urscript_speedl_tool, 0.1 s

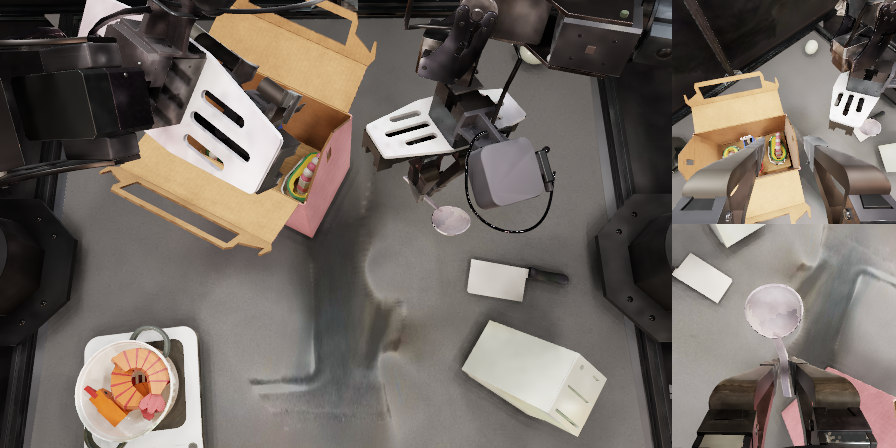R 89 504 162, -5 93 -37, -91 -19 -36, 7. L -57 337 192, 43 76 50, 76 -1 -64, 34. Camera 698, -1 97 24, 100 1 0

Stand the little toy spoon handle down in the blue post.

speedl(in_tool([-0.019, -0.007, -0.096, -0.23, 0.21, 0.67]), a=5) # right
rq_move(255) # right
speedl(in_tool([0.000, 0.000, 0.000, 0.00, 0.00, 0.00]), a=5) # left
rq_move(85) # left
